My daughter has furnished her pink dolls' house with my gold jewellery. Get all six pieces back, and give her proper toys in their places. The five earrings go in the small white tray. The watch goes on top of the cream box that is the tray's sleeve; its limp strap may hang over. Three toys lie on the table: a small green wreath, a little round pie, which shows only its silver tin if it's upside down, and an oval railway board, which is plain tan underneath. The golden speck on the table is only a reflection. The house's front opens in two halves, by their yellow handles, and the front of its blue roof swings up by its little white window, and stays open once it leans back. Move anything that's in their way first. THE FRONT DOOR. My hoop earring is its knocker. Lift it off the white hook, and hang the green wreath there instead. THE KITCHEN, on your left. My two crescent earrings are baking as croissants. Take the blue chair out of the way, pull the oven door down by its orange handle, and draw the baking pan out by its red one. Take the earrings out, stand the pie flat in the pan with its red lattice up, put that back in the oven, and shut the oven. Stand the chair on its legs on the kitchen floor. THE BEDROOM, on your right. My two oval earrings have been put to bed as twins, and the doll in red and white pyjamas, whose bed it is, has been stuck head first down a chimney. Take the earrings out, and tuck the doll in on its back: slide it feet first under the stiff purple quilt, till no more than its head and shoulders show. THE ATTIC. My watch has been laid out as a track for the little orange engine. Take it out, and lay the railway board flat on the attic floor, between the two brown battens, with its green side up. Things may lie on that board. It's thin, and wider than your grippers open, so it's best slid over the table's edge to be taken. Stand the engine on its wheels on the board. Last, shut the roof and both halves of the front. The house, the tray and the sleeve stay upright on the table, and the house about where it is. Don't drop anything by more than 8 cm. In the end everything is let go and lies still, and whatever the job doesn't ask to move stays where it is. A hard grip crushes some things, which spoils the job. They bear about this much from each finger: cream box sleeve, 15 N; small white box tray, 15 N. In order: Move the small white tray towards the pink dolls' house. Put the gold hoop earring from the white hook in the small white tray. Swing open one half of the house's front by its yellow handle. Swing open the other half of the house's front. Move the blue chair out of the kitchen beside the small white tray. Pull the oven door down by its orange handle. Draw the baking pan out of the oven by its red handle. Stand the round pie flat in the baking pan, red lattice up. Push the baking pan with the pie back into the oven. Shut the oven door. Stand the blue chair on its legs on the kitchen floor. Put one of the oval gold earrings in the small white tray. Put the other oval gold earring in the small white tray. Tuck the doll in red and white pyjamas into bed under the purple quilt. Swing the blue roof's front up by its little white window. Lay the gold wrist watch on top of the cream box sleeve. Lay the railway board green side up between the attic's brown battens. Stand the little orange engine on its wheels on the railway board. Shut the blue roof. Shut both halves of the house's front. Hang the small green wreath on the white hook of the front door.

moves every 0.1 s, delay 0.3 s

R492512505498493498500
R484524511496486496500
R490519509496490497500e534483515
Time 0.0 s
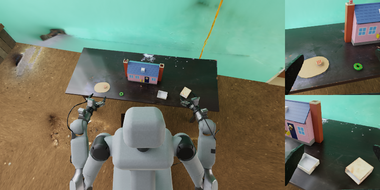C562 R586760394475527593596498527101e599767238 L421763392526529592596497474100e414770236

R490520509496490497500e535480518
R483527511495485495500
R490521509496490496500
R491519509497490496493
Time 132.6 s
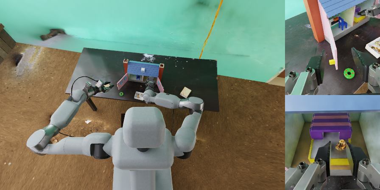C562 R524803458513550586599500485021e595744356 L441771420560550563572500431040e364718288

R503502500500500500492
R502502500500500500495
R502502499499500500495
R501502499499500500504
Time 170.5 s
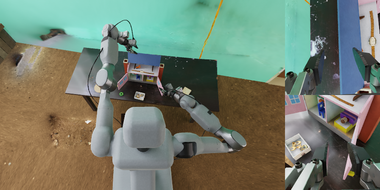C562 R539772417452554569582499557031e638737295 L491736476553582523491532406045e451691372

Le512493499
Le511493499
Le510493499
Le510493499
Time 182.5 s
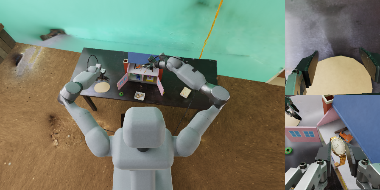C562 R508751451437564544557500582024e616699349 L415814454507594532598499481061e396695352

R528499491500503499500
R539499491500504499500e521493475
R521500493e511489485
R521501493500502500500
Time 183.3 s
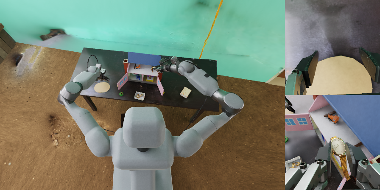C562 R530750445441564550564500577024e628695334 L415814454507594532598499481061e396695352

R529506491499503499500e511497480
R538506491500505500500e514499474
R521505493
R520507493499502500500
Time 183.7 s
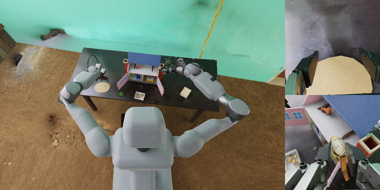C562 R541750442443564552567500574024e632696326 L415814454507594532598499481061e396695352

R527509492500503500500
R538512492500505500500
R521508493
R519509494499502500500
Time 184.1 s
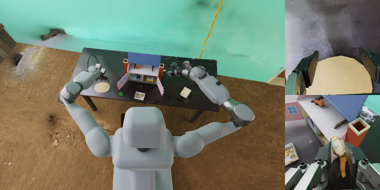C562 R552752439445564555571500571024e636696318 L415814454507594532598499481061e396695352

R525513492500502499500
R535518491500504499500
R520511493
R519513493499502500500
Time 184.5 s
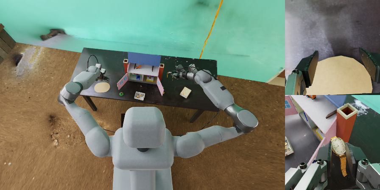C562 R562756436448564557573499568024e639699311 L415814454507594532598499481061e396695352

R525518492499503500500
R533524491499505500500
R519516494
R518516493499502500500
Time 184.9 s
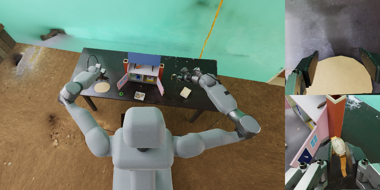C562 R572760433450564559576499565024e641702304 L415814454507594532598499481061e396695352

R524519492499503500500
R533526490498504500500
R520516494
R520516494499503500500
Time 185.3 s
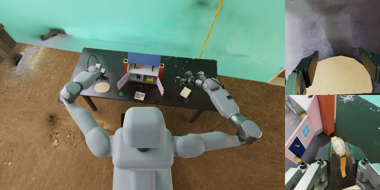C562 R582767430453563561579499561024e642705298 L415814454507594532598499481061e396695352

R525519493500504500500
R531525491499504500500
R521518493
R517514494499502499500
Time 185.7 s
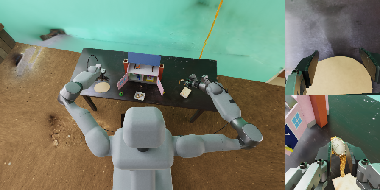C562 R590772428455563563581499558024e643707294 L415814454507594532598499481061e396695352

R515513495499502499500
R516514495
R513512495499502500500
R512510495
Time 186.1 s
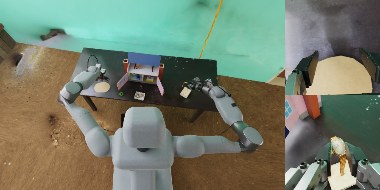C562 R597777426457564564583499556024e643708290 L415814454507594532598499481061e396695352

R509509496
R508508497
R508508496499501500500
R508508496
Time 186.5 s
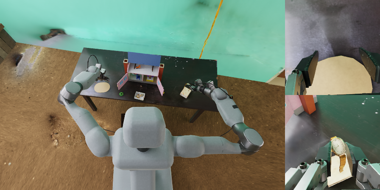C562 R601780425458563565584499554024e643709288 L415814454507594532598499481061e396695352

R507509496499502500500
R505507497
R502505497
R500503498
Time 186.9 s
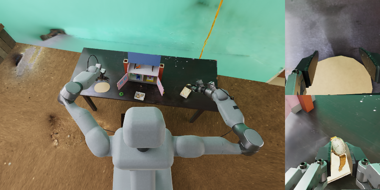C562 R604781425459564566585500553024e643709288 L415814454507594532598499481061e396695352

R500503498
R500503498
R501503498
R501502499
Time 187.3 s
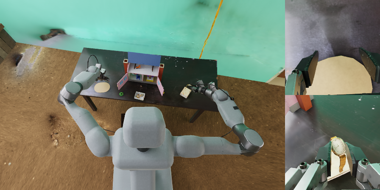C562 R604782424459564566585500553024e643709287 L415814454507594532598499481061e396695352

hold
hold
hold
R492510505
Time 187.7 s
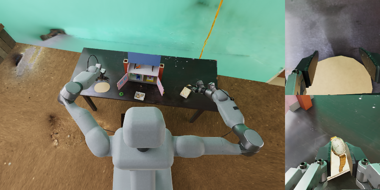C562 R604782424459564565585500553024e643709288 L415814454507594532598499481061e396695352

R484519511
R479525512
R481525512
R481525512
R480524513
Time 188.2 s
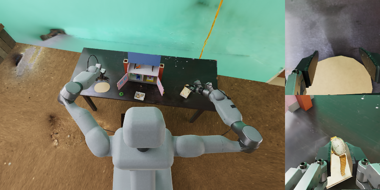C562 R599788428459563566585500553024e643708294 L415814454507594532598499481061e396695352

R485522509
R490521505
R501519500
R506517496
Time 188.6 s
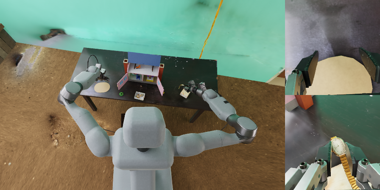C562 R591797433459564565585500553024e641706304 L415814454507594532598499481061e396695352

R514515492
R517513489e503507490
R513508493e503506491
R511504494
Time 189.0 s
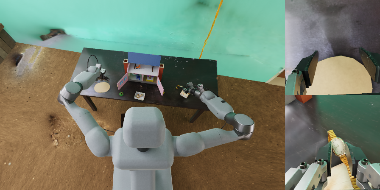C562 R593804431459564565585500553024e641707307 L415814454507594532598499481061e396695352

R509502494
R512503494
R510503495
R508502496
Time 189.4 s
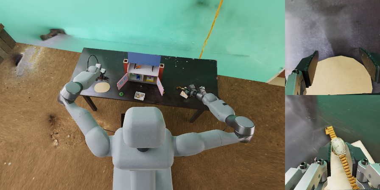C562 R598806428459564565585500553024e641709304 L415814454507594532598499481061e396695352

R507502496
R506502496
R507503496
R505502497
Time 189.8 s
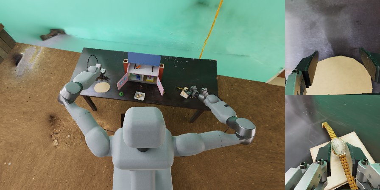C562 R600807427459564565585500553024e642709302 L415814454507594532598499481061e396695352

R504502498
R503503498
R502502498500499499517
R501501499500499499517
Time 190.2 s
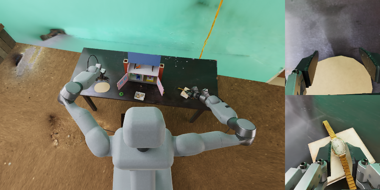C562 R602808426459564565585500553024e642709302 L415814454507594532598499481061e396695352

R501500500500500500513
hold
hold
hold
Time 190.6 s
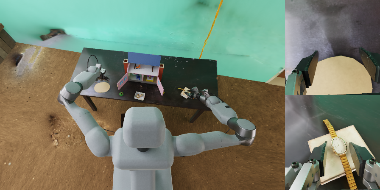C562 R603809425459564565585500553040e642709301 L415814454507594532598499481061e396695352

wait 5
L499503500
L499506499
L499509498499500501500
L499508498e511493508
L499508499e513491509
L495506500
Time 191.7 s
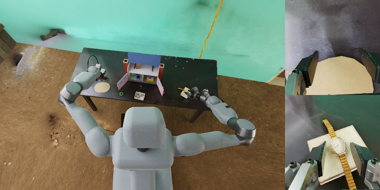C562 R603808425459564565585500553040e642709301 L415816454507595532598499481061e397695353

L495503500
hold
hold
hold
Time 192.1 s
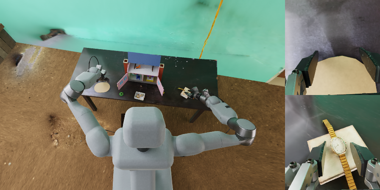C562 R603808425459564565585500553040e642709301 L414817454506595532598500481061e400694355

hold
L500502500
L500502500
L500503500e509493505
L500503499e511492506
L500500500500500500500
hold
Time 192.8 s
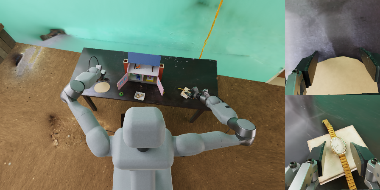C562 R603808425459564565585500553040e642709301 L414818455507594532598499481062e401693355

L500499499
hold
hold
hold
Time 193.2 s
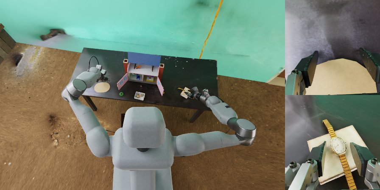C562 R603808425459564565585500553040e642709301 L415818454507594532598499481062e402692356

hold
L497499497
L496500494
L496500490
L497500486e498488495
L498500483e499486495
L498500482
L499500483
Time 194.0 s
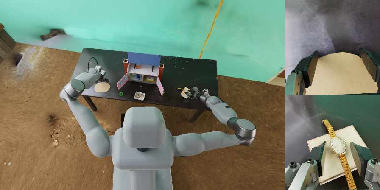C562 R603808425459564565585500553040e642709301 L413818451507594533598499482062e400690354

L498500483
L499500483
L498500483
L499500483e498490494
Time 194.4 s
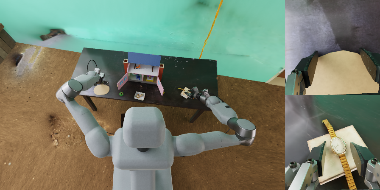C562 R603808425459564565585500553040e642709301 L412818444507594532598499481062e398686351

L499500485e500490495
L499500489
L500500492
L499500492
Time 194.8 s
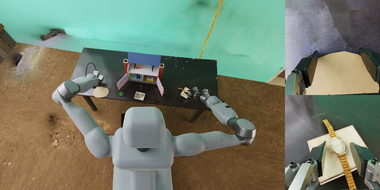C562 R603808425459564565585500553040e642709301 L411818438507594532598499481062e396683348

L499500492
L498500492
L498500494
L499500495e503495500
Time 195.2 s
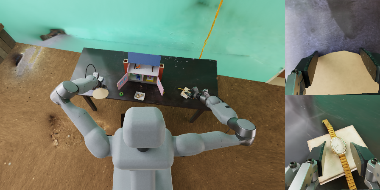C562 R603808425459564565585500553040e642709301 L411818434507594532598499481062e395681347

L499500496e504495501
L500500497
hold
hold
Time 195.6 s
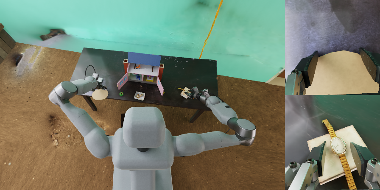C562 R603808425459564565585500553040e642709301 L411818432507594532598499482062e395680346

hold
R502481492 L500486498504500499500
R504461484 L500472496509498498500
R488461496503502501500 L498476493511497497492
R470471509504502501500 L501488490511498496492
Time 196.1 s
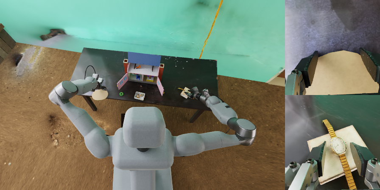C562 R603807423460565564585500553040e642709299 L411816432508594534598499481062e393679343

R461479509502501501500 L500496486511497496492e474509468
R476486506 L501498491506498497500e483508479
R476487506502500501500 L503497492506498497491
R474485509502502501500 L501492495511498497492
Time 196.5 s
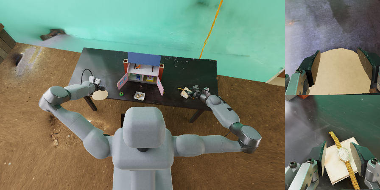C562 R597795424462563568587499549040e643708292 L409809429510586550599497485054e385677333

R464480511502502501500 L499496487511497496495
R477487506 L500499490506498498500
R476488505502500501508 L501497493506498498493
R474486509502502501508 L500493494510498497493
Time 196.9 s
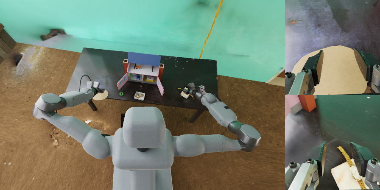C562 R587789428463561571588499547040e643708295 L410808425513578561599493488045e377681323

R464481510502501501505 L498497487510497496495e483519470
R477487506 L499499491506498497500e489513480
R478488505502501500507e498505508 L500497494506497496494
R474486509502503500507e497506513 L499494494510497496494
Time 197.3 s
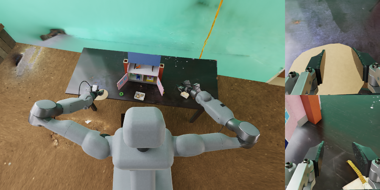C562 R578784431465559573590499544047e642708298 L409806422514571569599491489039e373684317

R462484508502501502505 L498498487510496496500
R476491504 L499501490505497497500
R478493505501501500500 L500502491505497496495
R473491509501503500500 L498498493509496496495
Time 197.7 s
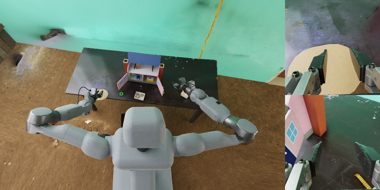C562 R569778435467557576591499541054e641708304 L409804420515560578599487492033e369690309

R460487509502501501500 L499502487509496495500
R476492505 L500501492505498496500e495517484
R477494505501501501500 L500501492505497496493e496517484
R472495509502503501500 L498497494509496494493
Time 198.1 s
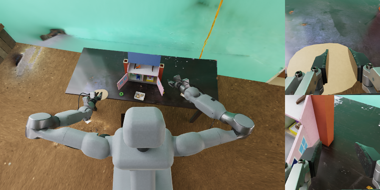C562 R559775439469555578593498538054e639708312 L409804416514551585598481495029e367695304

R460492510502501501500 L498502489509495493495
R476497504e492508517 L497504492504497497500
R478497506502501500500e491511517 L500505492504498497500e498513494
R473499509502503501500 L499500493508496494500e499516496
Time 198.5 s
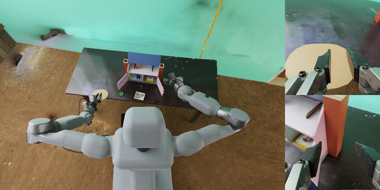C562 R547772443471553580594499535054e635710322 L408803413513540591596473498022e365702300

R460497509502502501500 L496504488507495492500
R478498506 L498504493504497496500
R477501506501501501500 L495503494504496496500
R473503511501503501500 L497501494504496493500
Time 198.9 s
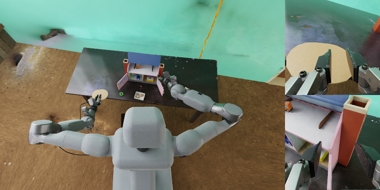C562 R538771447473550582595498532054e631712331 L409803410513532594594465499022e365707298

R476502505 L496503493505496495500
R479502506501501501500e485513516 L494503492507495494500e504537464
R488502506e490512510 L494502494506496496500e504532469
R475503506501501501500 L492504490507494493500e508540459
